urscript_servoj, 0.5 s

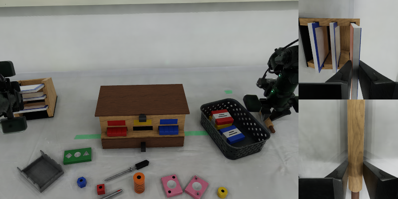R joints -10 139 95 -41 0 -6, 455 -390 14, 10 0 -99, -6 -100 0, 20. L joints 6 109 41 44 -1 -90, 469 375 145, 90 11 -42, 42 6 91, 8. Camera -105 30 561, 78 -4 -62, -5 -100 0
servoj([-0.1715, 2.4209, 1.6612, -0.7097, -0.0031, -0.0967]) # right
rq_move(195) # right
servoj([0.1130, 1.9016, 0.7099, 0.7603, -0.0109, -1.5693]) # left
rq_move(230) # left

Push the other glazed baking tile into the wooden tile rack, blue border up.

rq_move(228) # right
servoj([0.1141, 1.9452, 0.7529, 0.7588, -0.0087, -1.5676]) # left
rq_move(255) # left
